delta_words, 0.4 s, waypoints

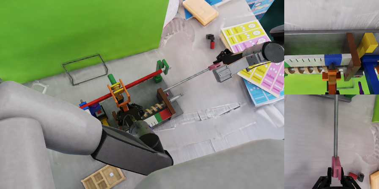R 276 846 417, -40 88 25, -42 -41 81, 16. L -55 804 240, -34 68 65, -89 0 -46, 16. Camera 928, 0 94 34, 100 0 0

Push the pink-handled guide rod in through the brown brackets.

R left 8 near 3 tipaway 0 close 16 L right 0 close 16
